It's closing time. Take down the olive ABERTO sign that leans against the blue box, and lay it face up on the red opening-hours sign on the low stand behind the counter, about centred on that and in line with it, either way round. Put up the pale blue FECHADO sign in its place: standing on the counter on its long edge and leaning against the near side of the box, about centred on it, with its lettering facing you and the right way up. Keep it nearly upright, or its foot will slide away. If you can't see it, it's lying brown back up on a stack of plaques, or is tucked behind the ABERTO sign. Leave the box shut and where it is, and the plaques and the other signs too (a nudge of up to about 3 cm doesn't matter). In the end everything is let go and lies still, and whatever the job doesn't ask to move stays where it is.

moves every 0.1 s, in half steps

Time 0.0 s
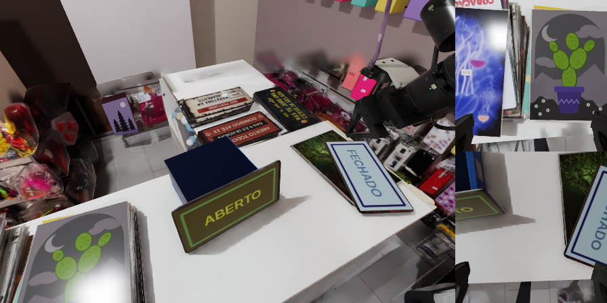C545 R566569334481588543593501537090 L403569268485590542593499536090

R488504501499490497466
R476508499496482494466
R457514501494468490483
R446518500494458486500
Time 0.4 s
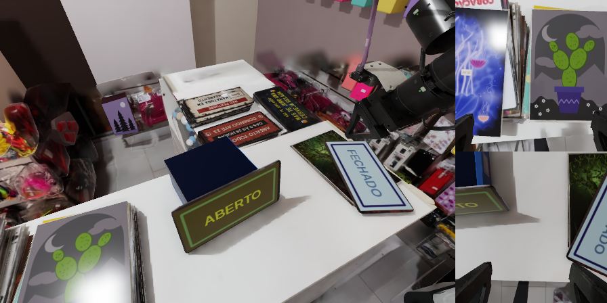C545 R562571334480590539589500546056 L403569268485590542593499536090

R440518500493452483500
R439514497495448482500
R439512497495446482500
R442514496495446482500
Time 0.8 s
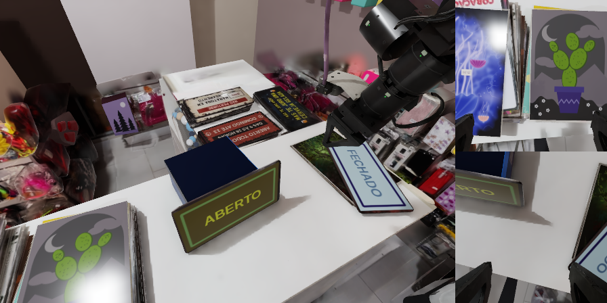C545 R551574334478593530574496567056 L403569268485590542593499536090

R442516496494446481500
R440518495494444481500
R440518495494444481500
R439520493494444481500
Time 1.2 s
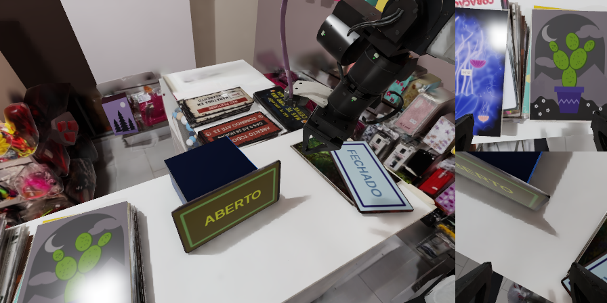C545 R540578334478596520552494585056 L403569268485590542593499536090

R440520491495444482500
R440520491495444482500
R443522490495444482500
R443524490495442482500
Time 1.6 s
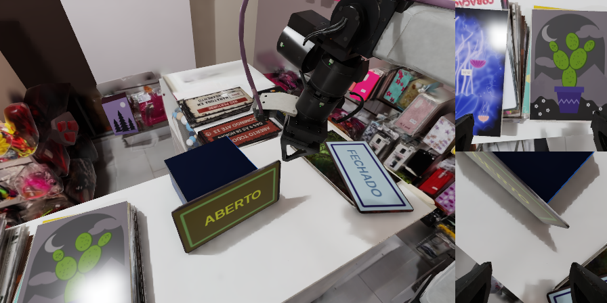C545 R530582334481597513527493596056 L403569268485590542593499536090

R444526488495442482500
R442528487495442482500
R443530485495442482500
R445532484495442482500
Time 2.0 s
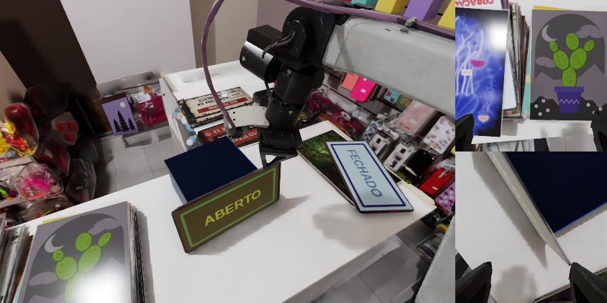C545 R518587333485599507498492600056 L403569268485590542593499536090

R447536481494442481500
R452536481495444482500
R470528483496456485500
R479526483495462487500
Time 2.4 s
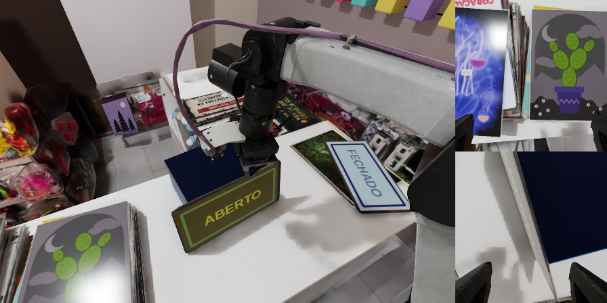C545 R509592332490599503473494596056 L403569268485590542593499536090

R483520485495468487500
R480520486495470488500
R483522485495472488500
R494518486495480488500
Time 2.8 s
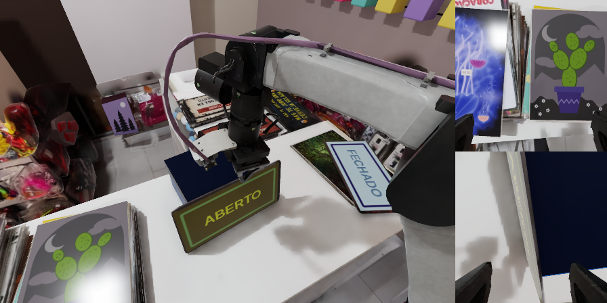C545 R505595331492600502461495592056 L403569268485590542593499536090

R497514488496482489500
R497512488495484491500
R494514486495484491500
R494518486494484490500
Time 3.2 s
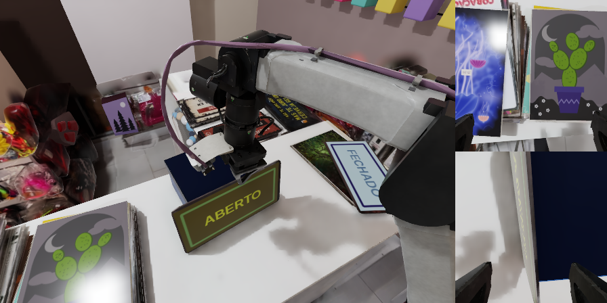C545 R504596331494600502455495589056 L403569268485590542593499536090

R494518486494482490500
R497514488494486490500
R502510487495490491500
R505506489495494493500
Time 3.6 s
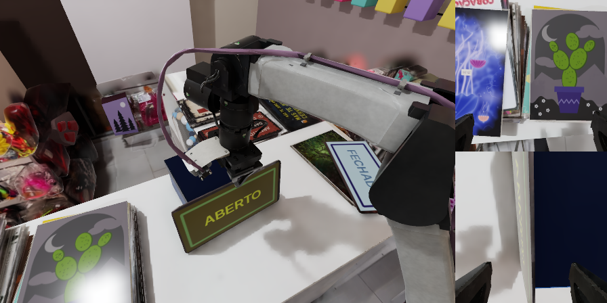C545 R502598330495600501451496587056 L403569268485590542593499536090

R508504488495494493500
R508504488495496493500
R508504488495496493500
R507504490496496494500
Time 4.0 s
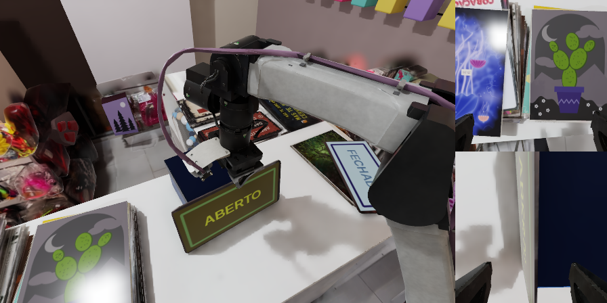C545 R503598330496600500450498587056 L403569268485590542593499536090

R504504493496496494500
R502502496
hold
hold
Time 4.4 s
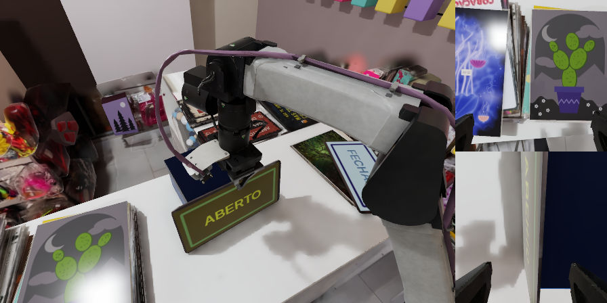C545 R503599329499600499449500586056 L403569268485590542593499536090

hold
hold
hold
R500512500500502500488
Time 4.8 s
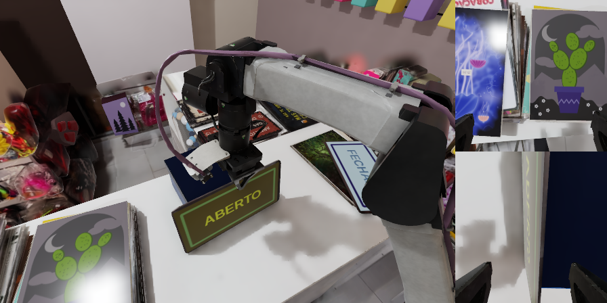C545 R503599329499600499449501586054 L403569268485590542593499536090

R503526499500502500488
R504540497498502499493
R503540499
R498526504503502504500
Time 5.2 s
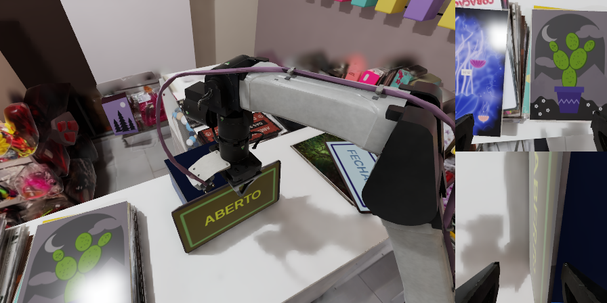C545 R504606328503600495449505586045 L403569268485590542593499536090

R496516505505502504500
R498506504504502506500
R499506502
R500506500
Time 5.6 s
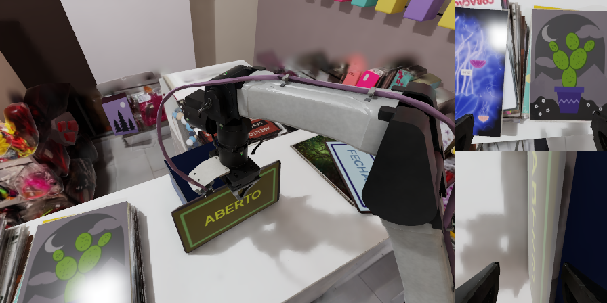C545 R504610328503600495449506586045 L403569268485590542593499536090

R502504501503502504500
R501502503
R499498502
hold
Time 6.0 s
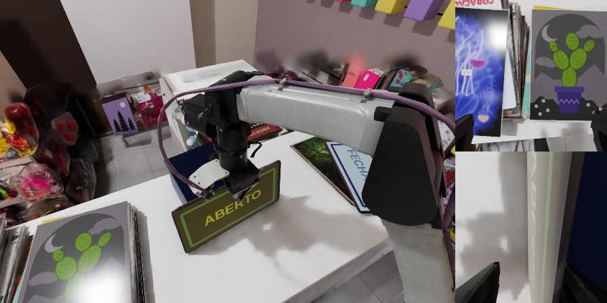C545 R504612328503600495449506586045 L403569268485590542593499536090

R502494501
R502492501
R503492499
R503488499
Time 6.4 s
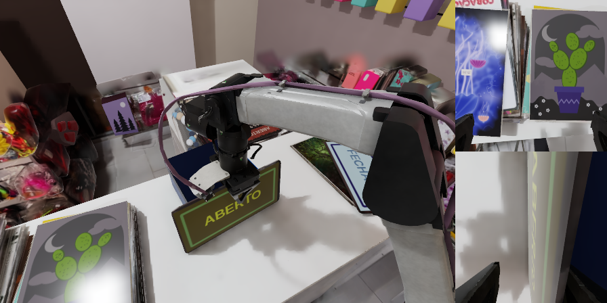C545 R504612328503600495449506586045 L403569268485590542593499536090

R500486500
R499488502
R499494502
hold
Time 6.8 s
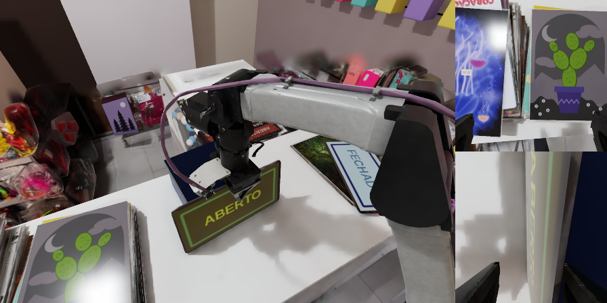C545 R504610328501600497449503586045 L403569268485590542593499536090

hold
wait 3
R500502500498500499460
R500502500498500499460
R500502500498500499478
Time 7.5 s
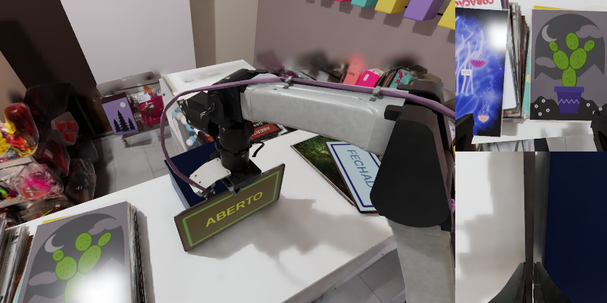C545 R505610328502600496449504586004 L403569268485590542593499536090

hold
hold
hold
hold
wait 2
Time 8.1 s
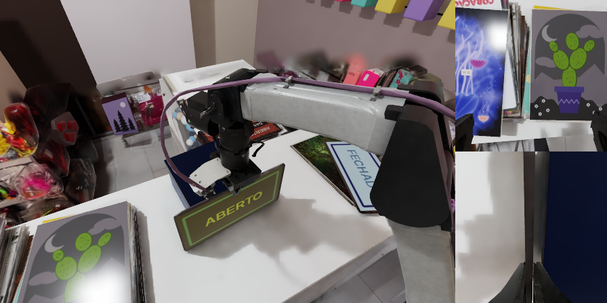C545 R504610328501600497449504586004 L403569268485590542593499536090

hold
R501504498
R501504498
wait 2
R500486487496504503497
R500470473495508506497
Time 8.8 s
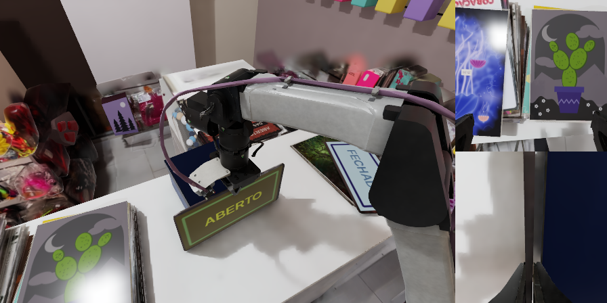C545 R504610328501600496449504586004 L403569268485590542593499536090

R496446454489520513497
R494422435483530521497
R490402424482540527497
R490392424482546531497
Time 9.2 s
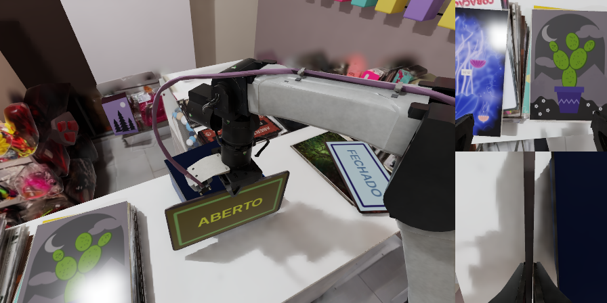C545 R503603322493599491461506592004 L403569268485590542593499536090

R492396434481550531497
R494408444480552528497
R494420457480552528497
R493422468480554528497
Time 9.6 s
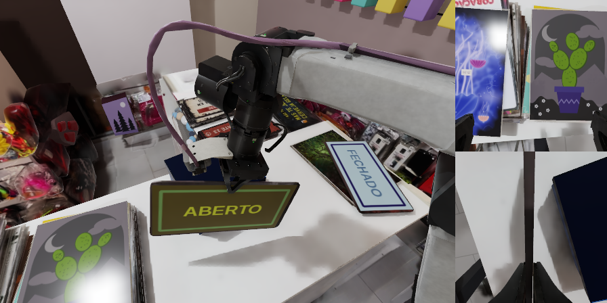C545 R501591315478597487483509598004 L403569268485590542593499536090

R492420480483554530497
R491418491485556531497
R493420505487558531497
R491420518489558532497
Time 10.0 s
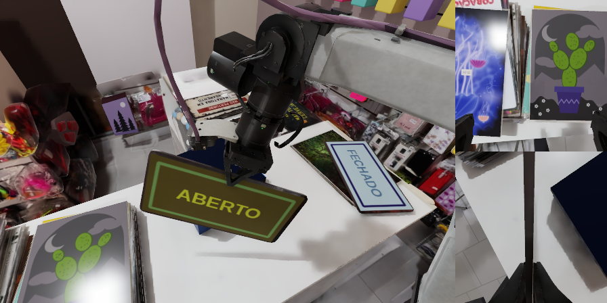C545 R501582314465593487508516598004 L403569268485590542593499536090

R489420528492558534497
R486422533494556535497
R484420541496556536497
R485420548497556538497
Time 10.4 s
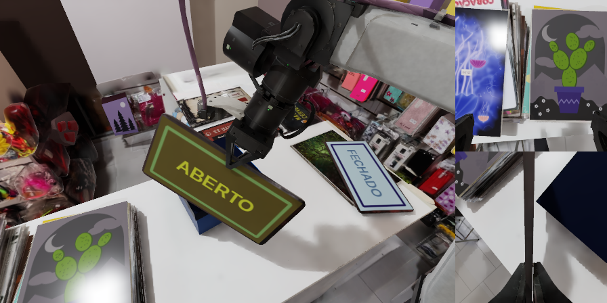C545 R501576319455589494533523591004 L403569268485590542593499536090

R485422557499556539497
R484422564500556540497
R486426569501556538497
R486430573501554538497
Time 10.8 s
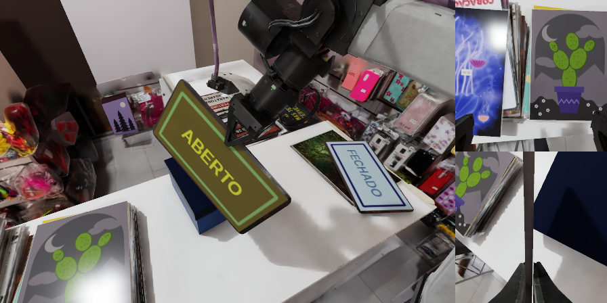C545 R500570328445584505555531578004 L403569268485590542593499536090

R488436579501554538497
R489438586503556539497
R491444591503556539497
R493450597504556538497
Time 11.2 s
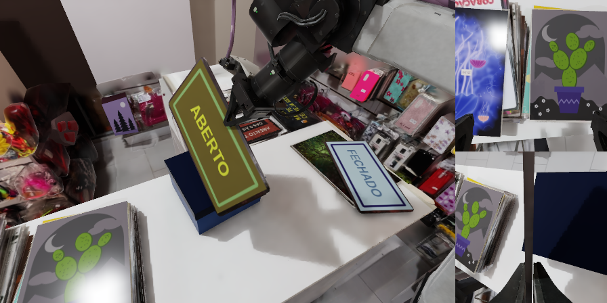C545 R500568339439578517569541559004 L403569268485590542593499536090

R496456603507556537497
R497462610507556537497
R497474615505556536497
R499480620505556536497
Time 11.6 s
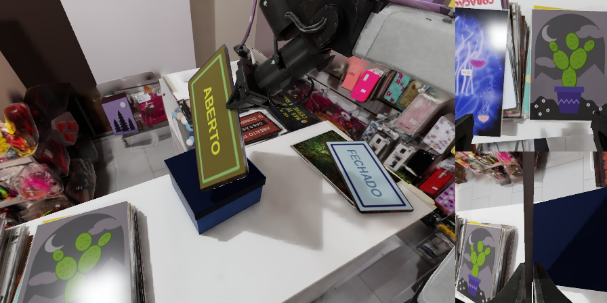C545 R501567351437571531577552538004 L403569268485590542593499536090

R495482596508542529497
R496490594508542529497
R499492598508544529497
R500486587509538527497
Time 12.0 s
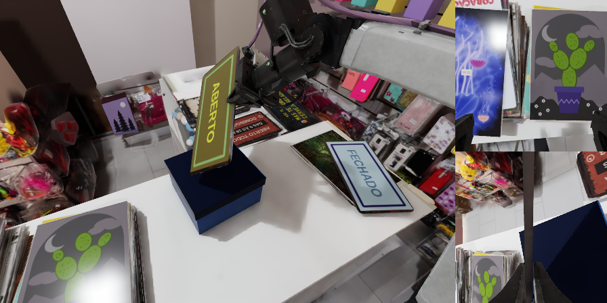C545 R501570362439568540578559519004 L403569268485590542593499536090

R504492596511540528497
R507496599510542529497
R505490589511536528497
R508496593513538529497
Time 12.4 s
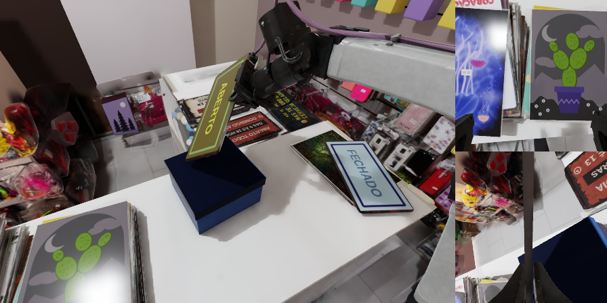C545 R502576372441565548575566503004 L403569268485590542593499536090

R511500597512540530497
R512498590513536529497
R514502594514538531497
R516506595515540532497
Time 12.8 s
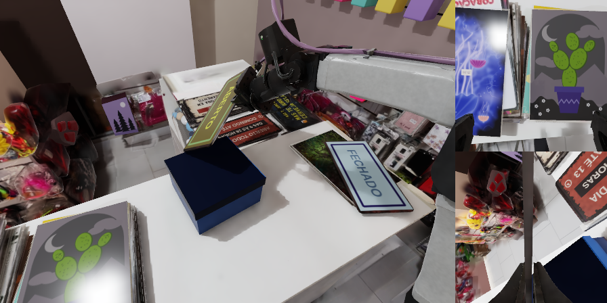C545 R504583382444562555569572489004 L403569268485590542593499536090

R514504589515538532497
R516508590515536532497
R520510592517536533497
R523512594517536533497
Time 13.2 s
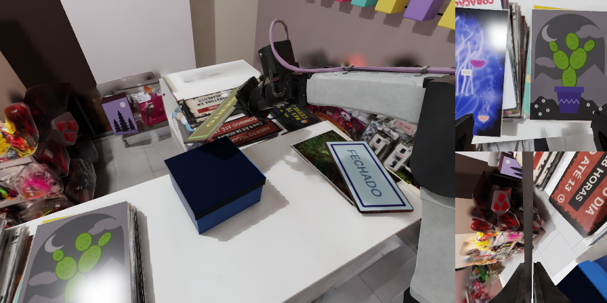C545 R506593391448559562558578476004 L403569268485590542593499536090

R525516590517536533497
R525518586519534534497
R525520581519532534497
R520500568522526528497
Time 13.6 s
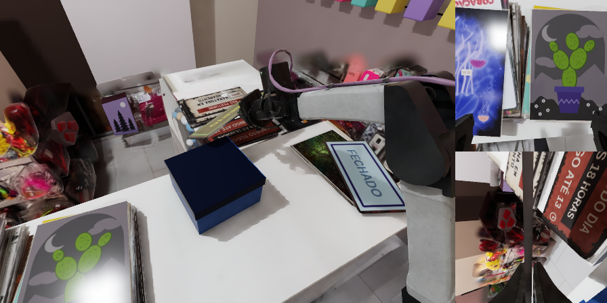C545 R509605400451556567546582466004 L403569268485590542593499536090

R521502566522524528497
R523504562523522527497
R526516566524524529497
R526512557522520524497
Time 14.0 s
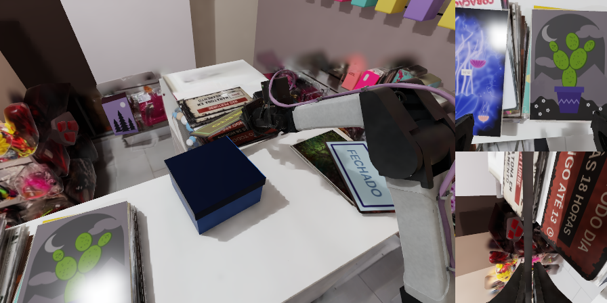C545 R512614406452551571535585462004 L403569268485590542593499536090

R526518553521518521497
R523510549523516520497
R522504546523514520497
R520502541524514519497
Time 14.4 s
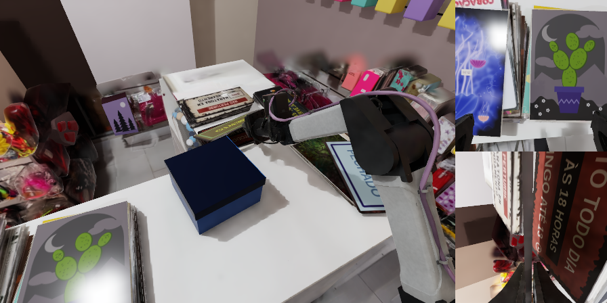C545 R515625410454549574528587459004 L403569268485590542593499536090

R518492536523512516497
R513484533522510513497
R512476530522508513497
R513476529522508511497
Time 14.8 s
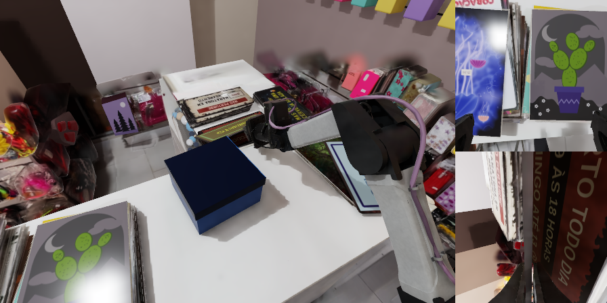C545 R516629412454547576524589460004 L403569268485590542593499536090

R514480527520508510497
R514484522518506509497
R514488522516506508497
R514492520514506507497
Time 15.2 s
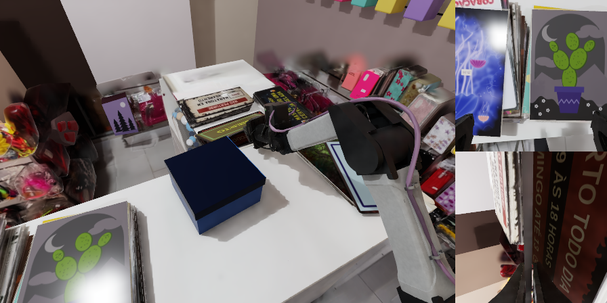C545 R516630414454544577522590462004 L403569268485590542593499536090

R514492518514506507497
R514490516513506506497
R514488513511506505497
R514486513509506504497
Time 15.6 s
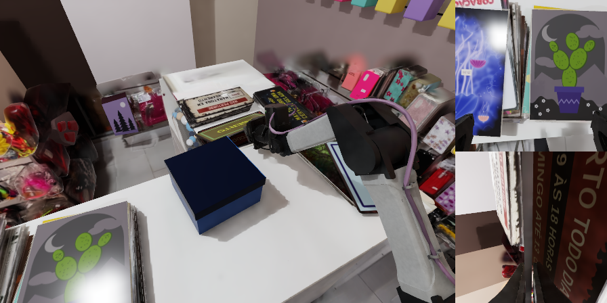C545 R516630414454542578521591464004 L403569268485590542593499536090

R512486512509506504497
R512486512509506504497
R513486511509504504497
R509486509510504503497
R505486507508502502497
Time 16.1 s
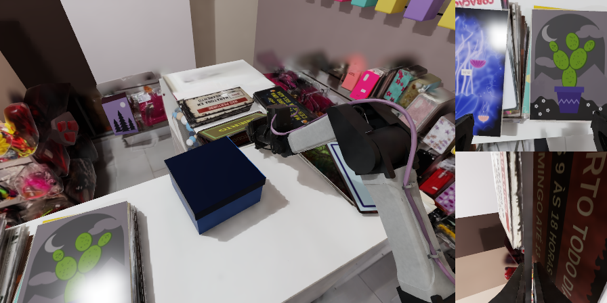C545 R518631415454540579519591464004 L403569268485590542593499536090

R500486504506502501497
R496486503506500501497
R496486503
R496490500
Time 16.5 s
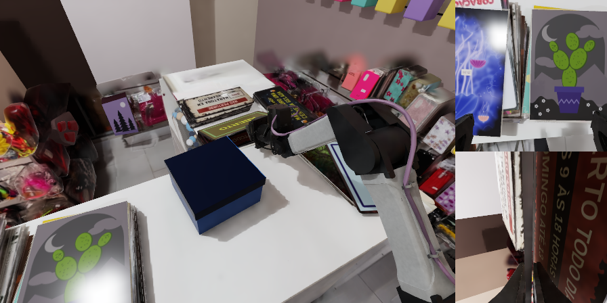C545 R518630416455538580518592466004 L403569268485590542593499536090

R496494500
R496494500
R496496498
R498496499
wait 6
R502500505
R503504508
R504506511
R505510513
R506512519501500498497
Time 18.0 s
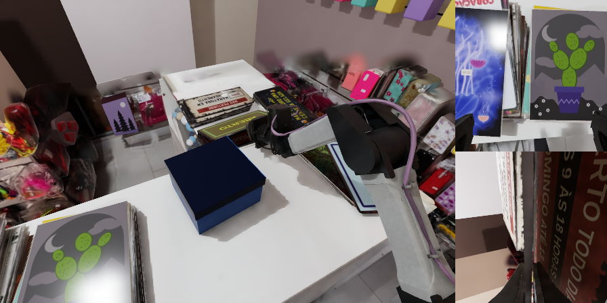C545 R518630416455538581519592467004 L403569268485590542593499536090

R508514520
R506510519
R506508514
R503504512
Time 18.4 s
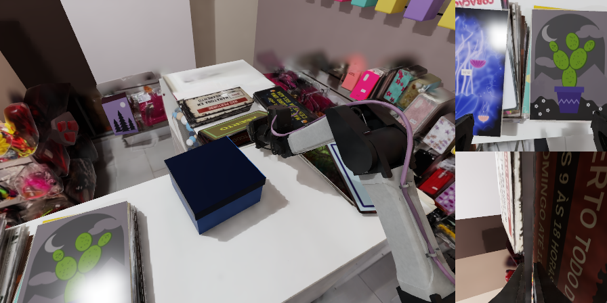C545 R519631417455538581519592467004 L403569268485590542593499536090

R504504511
R504504511
R502504510
R503504508
R502506505
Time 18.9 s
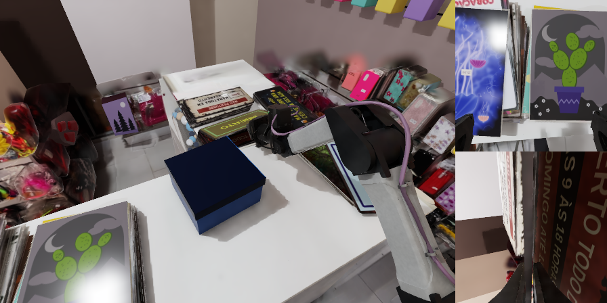C545 R519631418456537581519593468004 L403569268485590542593499536090

R502506501
R498504499
hold
hold
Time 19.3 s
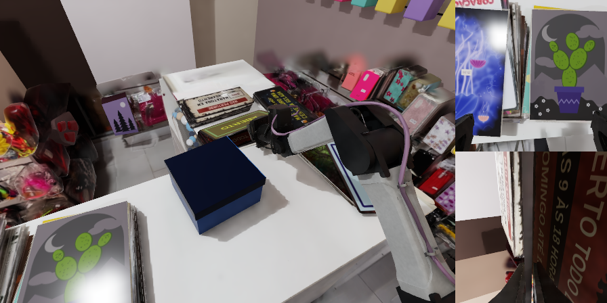C545 R519631418456538581519592467004 L403569268485590542593499536090

hold
hold
R499506497493500496540
R503512495484500492540
R506524487473500487527
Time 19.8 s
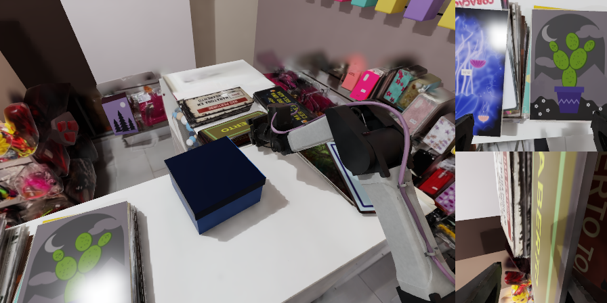C545 R519631419456540580520591465042 L403569268485590542593499536090

R511536478462502482500
R516536468461502479500
R521530457463502480500
R533506445472500484500
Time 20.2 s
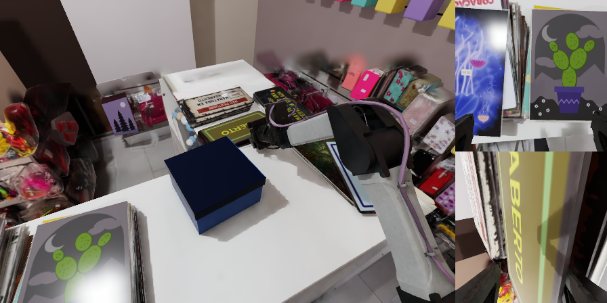C545 R520638416459556572527583451043 L403569268485590542593499536090

R543474439481500489500
R558442437490496493500
R567428439495494497500
R567438444496490498500
